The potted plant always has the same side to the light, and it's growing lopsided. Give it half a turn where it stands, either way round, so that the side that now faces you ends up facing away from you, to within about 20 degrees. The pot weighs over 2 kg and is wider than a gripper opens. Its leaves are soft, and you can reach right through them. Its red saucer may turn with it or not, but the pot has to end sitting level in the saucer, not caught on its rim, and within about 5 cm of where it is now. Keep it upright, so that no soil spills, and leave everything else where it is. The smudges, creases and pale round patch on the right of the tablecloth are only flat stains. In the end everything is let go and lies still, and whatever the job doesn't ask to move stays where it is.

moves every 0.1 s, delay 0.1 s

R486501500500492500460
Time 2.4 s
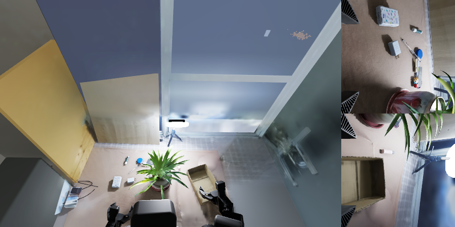C545 R561768358478559578597503525108e557753235 L425798338514557581598502482109e400727209

R472501500500484500460
R467503499500481500460
R467503498500481500460
R467504498500482500466
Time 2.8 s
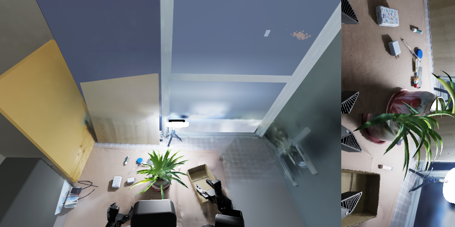C545 R548768358459558571587503548063e563750235 L425798338514557581598502482109e400727209

R466503499500482499476e528489510
R465502499500481500488e529490514
R468501500500481499500
R468502500500481499500
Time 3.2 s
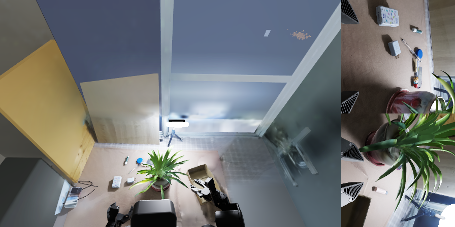C545 R536768358444558559574503567039e572747239 L425798338514557581598502482109e400727209

R466501501500481500500
R466501500500481500500
R466500500501481500500
R467501500501481500500
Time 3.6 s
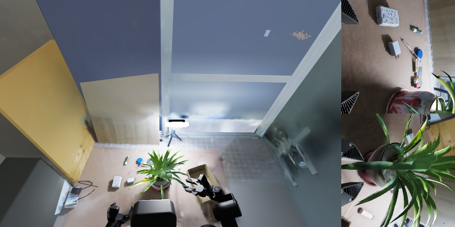C545 R520768358428557540550502587039e581745251 L425798338514557581598502482109e400727209

R467502501500481500500
R467501501500481500500
R467501501501481500500
R467502500501481499500
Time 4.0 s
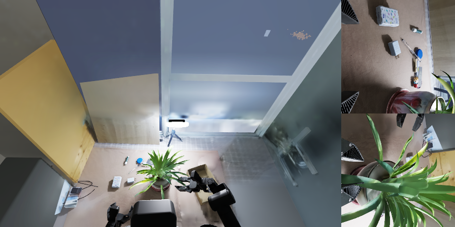C545 R508769358421557522528502596039e585743263 L425798338514557581598502482109e400727209

R467503500501481499500
R469503501501483500500
R475503501501486500500
R479502500501488500500
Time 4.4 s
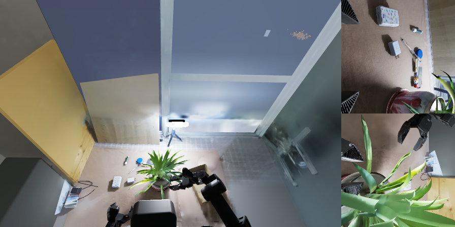C545 R495771357418557500500501600039e583743278 L425798338514557581598502482109e400727209

R488501501500493500500
R491502501500495500500
R491504500500494500500
R490504499500494500500
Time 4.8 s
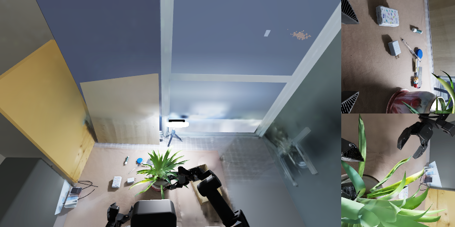C545 R491772357418557493492501600039e581744284 L425798338514557581598502482109e400727209

R492503500500496500500
R493502499500496500500
R494502499500496500500
R494502500501496500500
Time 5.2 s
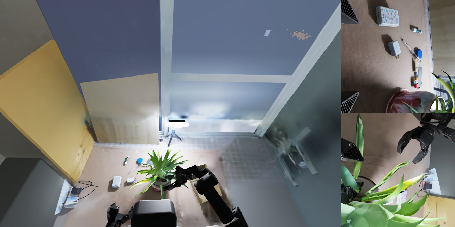C545 R487773357419557487485501599039e579744287 L425798338514557581598502482109e400727209

R494503500501497500500
R496502499500498500500
R498501499
hold
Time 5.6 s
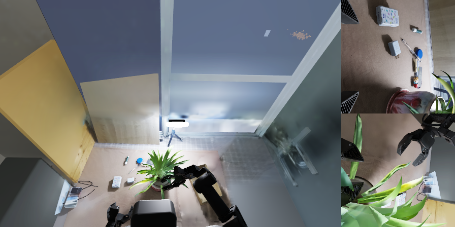C545 R486774357419557485481500598039e577745289 L425798338514557581598502482109e400727209

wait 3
R499513503
R498525505
R498526503
R499521500
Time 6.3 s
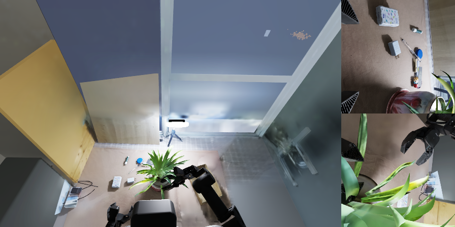C545 R485780358420557484481500598039e575746289 L425798338514557581598502482109e400727209

R500511499499500500461
R500505499499500500461
R500501500500500500472
R500500499500499500491
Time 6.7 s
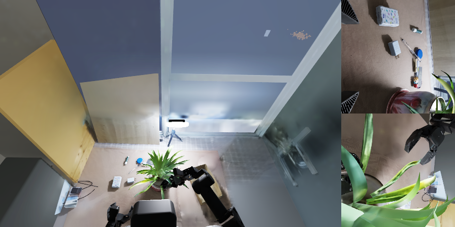C545 R485783358420557484481500598010e575746289 L425798338514557581598502482109e400727209

R500500499500499500491
R500500499500500500491
R496500499500508500491
R493500499500516500491
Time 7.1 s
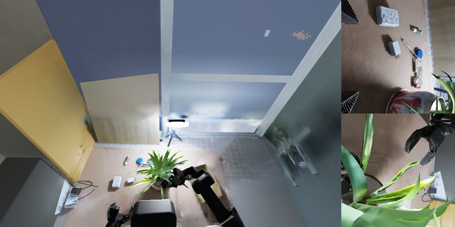C545 R484783359419557487485500599010e575747286 L425798338514557581598502482109e400727209

R493501498500520500491
R494501498500520500491
R491501498500520500491
R488501499499520500491
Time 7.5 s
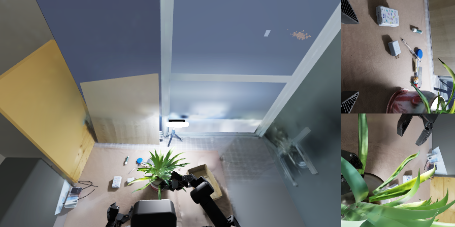C545 R481783359419557508510500599010e574750277 L425798338514557581598502482109e400727209

R486501499499519500491
R486501500500519500491
R486501501500520500491
R485501502499520501491
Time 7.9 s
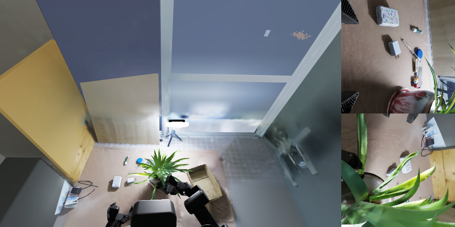C545 R475783360426558534541499591010e563756267 L425798338514557581598502482109e400727209

R485500502499519501491
R485501503499519501491
R485501504499519501491
R485501505499520501491
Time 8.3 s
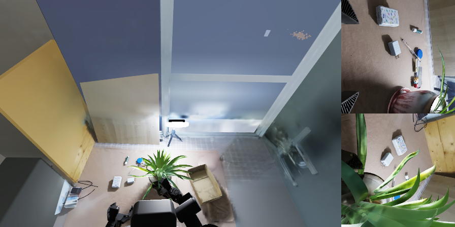C545 R470783364438557554566499575011e548760260 L425798338514557581598502482109e400727209

R485501505499519501491
R485500505499519501491e463501491
R485501507499519501491e470500498
R486501508499518501491
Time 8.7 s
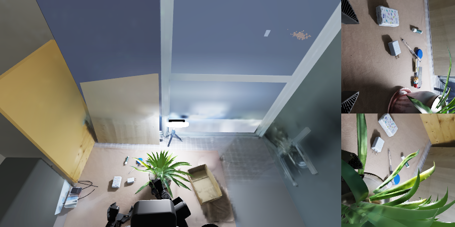C545 R467783367455557568583500556010e535762256 L425798338514557581598502482109e400727209

R487501509499518501491
R489501511500518500491
R490501513500518499491
R491502514500518499491
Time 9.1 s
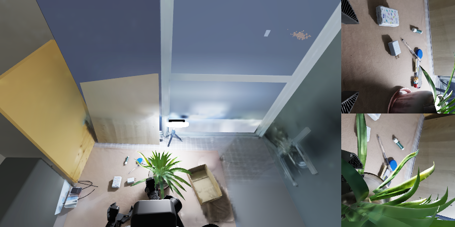C545 R463783372478557579597501526010e530762265 L425798338514557581598502482109e400727209

R493501515500518499491
R494502515500518499491
R497501510500510499529
R498501504500502499528
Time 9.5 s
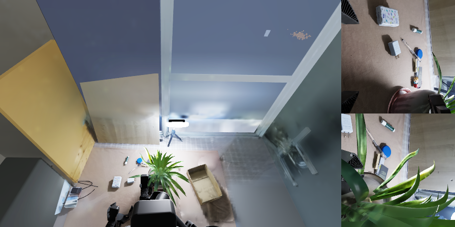C545 R461783377497558582600501504013e529761277 L425798338514557581598502482109e400727209

R500501501500500500524
R501501501500500500510
hold
hold
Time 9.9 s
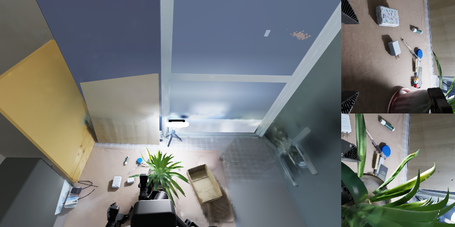C545 R460783377496558582600501504037e530761279 L425798338514557581598502482109e400727209

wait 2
R500489498500492500500
R500477497500484500500
R505474496502481500500e543493525
R506480493502481500500e549490525
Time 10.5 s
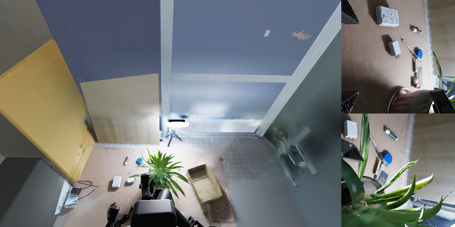C545 R459779375483559579598502519038e536760282 L425798338514557581598502482109e400727209

R508488492502481499500
R507490491502481500500
R510494491502481499500
R510495491501481499500
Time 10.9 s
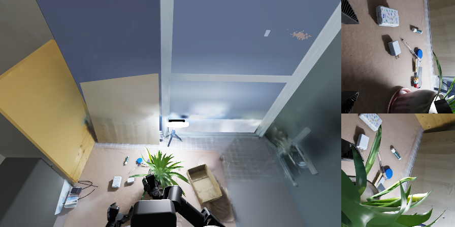C545 R461775370459558570587501550038e557754289 L425798338514557581598502482109e400727209

R511496491501481500500
R512496493501482500500
R513497493502482499500
R512496494502481499500
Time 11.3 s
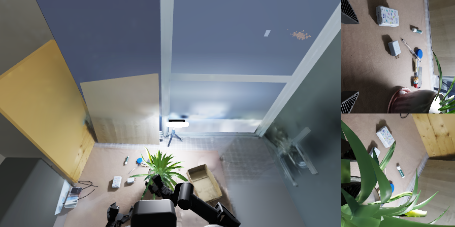C545 R464775365442558558572502570038e572747292 L425798338514557581598502482109e400727209

R513498493501481499500
R514498495501481499500
R514500495501481499500
R515501497501482499500e519479501
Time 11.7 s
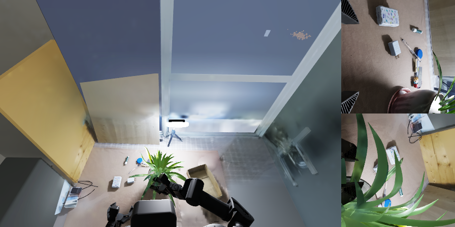C545 R469773361426557536545501589038e586734294 L425798338514557581598502482109e400727209

R515501497501482499500e515482501
R515501498500482500500
R515501499500481499500
R515502501501481499500
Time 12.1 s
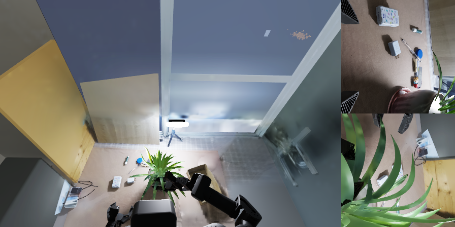C545 R474774359420557517522501598038e591728295 L425798338514557581598502482109e400727209

R509500503501490500500
R509502503500492499500
R508500498500488500500
R509500502501489500500
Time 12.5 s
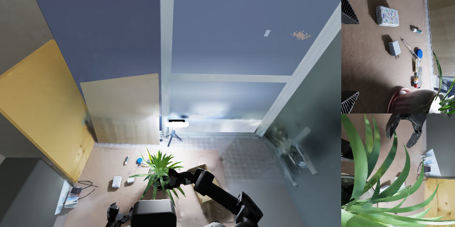C545 R478774358418557502503501600038e592725297 L425798338514557581598502482109e400727209

R504501502500494500500
R503500502500495500500
R504500500500492500500
R506500501500491500500
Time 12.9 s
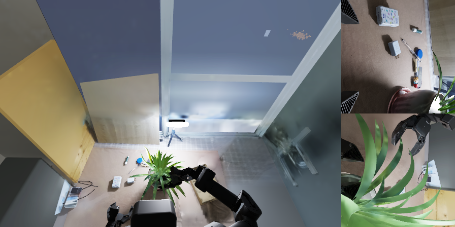C545 R481774359419557491489501599038e591724300 L425798338514557581598502482109e400727209

R505500502500491500500
R503500502501494500500
hold
hold
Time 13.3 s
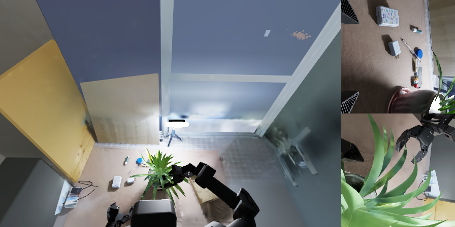C545 R482774359420557485481500598038e589724302 L425798338514557581598502482109e400727209

hold
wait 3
R500512500
R501525499
R501528497
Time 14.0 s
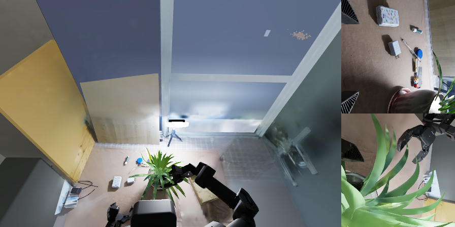C545 R482776359420558485480499598038e589725302 L425798338514557581598502482109e400727209

R500522498
R499511500499500500462
R500504500499500500462
R500501500500500500472
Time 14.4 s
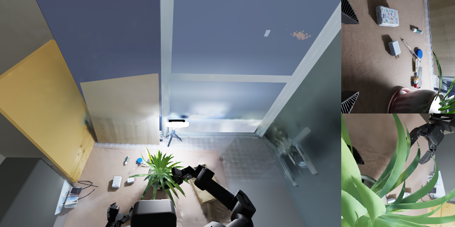C545 R482783359420558484481500598009e587727301 L425798338514557581598502482109e400727209

R500500499500500500492
R500500498499500500492
R500500498499500500492
R497500499500508500492
R494500499500516500492
R493501498500519500492
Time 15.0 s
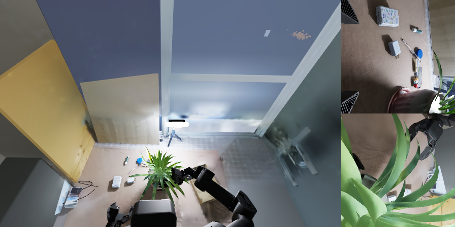C545 R482783360419557491489500599009e588727300 L425798338514557581598502482109e400727209

R493501498500519500492
R491501499499520500492e503510481
R489501499499520500492e498514483
R487501500499519500492
